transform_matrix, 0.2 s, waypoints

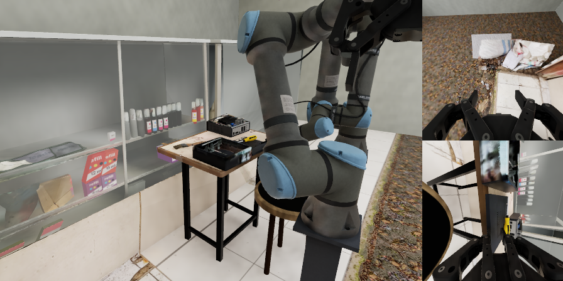R 348 -114 29, 86 -18 -48, 47 -11 88, 27. L -58 682 427, 0 49 -87, 100 -1 -1, 87. Camera -31 1000 469, 49 -80 -34, -85 -52 0
right matrix: 0.216 0.468 0.857 0.348 0.976 -0.111 -0.185 -0.114 0.009 0.877 -0.481 0.029; gripper: 0.027
left matrix: 0.017 1.000 -0.003 -0.058 0.872 -0.013 0.489 0.682 0.488 -0.011 -0.873 0.427; gripper: 0.087

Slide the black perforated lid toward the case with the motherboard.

right matrix: 0.214 0.469 0.857 0.365 0.977 -0.106 -0.186 -0.119 0.003 0.877 -0.481 0.029; gripper: 0.026
left matrix: 0.015 1.000 -0.003 -0.058 0.873 -0.012 0.488 0.682 0.488 -0.010 -0.873 0.427
